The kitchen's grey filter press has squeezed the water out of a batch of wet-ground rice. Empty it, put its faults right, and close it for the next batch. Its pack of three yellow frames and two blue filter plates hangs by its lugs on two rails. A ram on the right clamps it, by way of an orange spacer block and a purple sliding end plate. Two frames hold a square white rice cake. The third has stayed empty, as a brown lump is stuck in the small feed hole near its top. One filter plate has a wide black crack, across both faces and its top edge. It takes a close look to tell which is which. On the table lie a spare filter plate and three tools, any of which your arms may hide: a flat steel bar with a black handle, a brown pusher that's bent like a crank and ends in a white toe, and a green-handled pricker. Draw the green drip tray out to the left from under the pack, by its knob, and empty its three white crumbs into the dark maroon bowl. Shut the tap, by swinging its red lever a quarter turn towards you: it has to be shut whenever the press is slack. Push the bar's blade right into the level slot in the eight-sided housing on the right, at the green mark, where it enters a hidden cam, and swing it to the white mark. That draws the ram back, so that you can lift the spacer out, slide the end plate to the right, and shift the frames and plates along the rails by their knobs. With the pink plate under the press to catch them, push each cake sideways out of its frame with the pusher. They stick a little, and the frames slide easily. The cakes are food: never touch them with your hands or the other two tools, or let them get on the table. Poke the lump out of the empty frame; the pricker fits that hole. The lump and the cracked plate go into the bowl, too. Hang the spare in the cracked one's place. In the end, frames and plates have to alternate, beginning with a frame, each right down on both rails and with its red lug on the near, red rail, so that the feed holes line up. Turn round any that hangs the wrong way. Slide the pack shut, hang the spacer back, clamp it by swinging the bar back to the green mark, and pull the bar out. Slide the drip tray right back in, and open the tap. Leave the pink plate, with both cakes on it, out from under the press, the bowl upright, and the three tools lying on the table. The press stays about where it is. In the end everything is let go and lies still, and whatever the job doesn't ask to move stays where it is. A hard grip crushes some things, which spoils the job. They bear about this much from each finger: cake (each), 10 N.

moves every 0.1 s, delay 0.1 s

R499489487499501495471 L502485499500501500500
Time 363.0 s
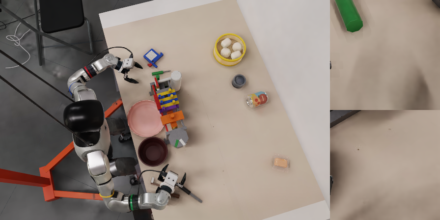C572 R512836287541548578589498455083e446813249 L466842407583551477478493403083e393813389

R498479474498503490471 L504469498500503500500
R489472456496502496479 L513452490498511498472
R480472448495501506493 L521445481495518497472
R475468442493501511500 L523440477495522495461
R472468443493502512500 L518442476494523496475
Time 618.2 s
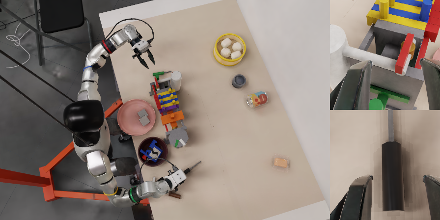C572 R520840280561569540553502415033e451816253 L482795398554542427420499440031e422785402

hold
hold
hold
hold
hold
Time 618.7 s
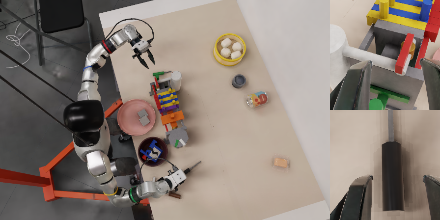C572 R520840280561569540553502415033e451816253 L482795398554542427420499440031e422785402

done
